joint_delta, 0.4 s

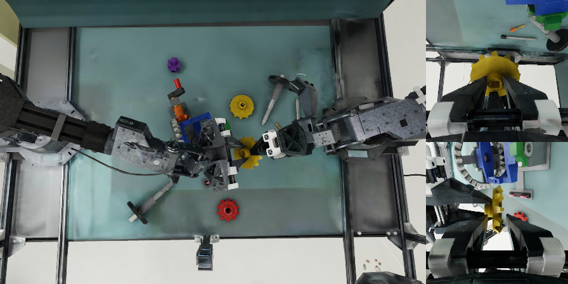R joints 18 -28 43 -13 30 107, -86 -129 218, -11 70 -70, 13 -69 -71, 29. L joints -16 15 1 34 35 132, -91 -89 206, 12 -72 -69, 99 16 -1, 23. Camera -161 -10 797, 16 -2 -99, -2 -100 2

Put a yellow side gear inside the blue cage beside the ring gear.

R498500500502500500477 L500500500500500500490
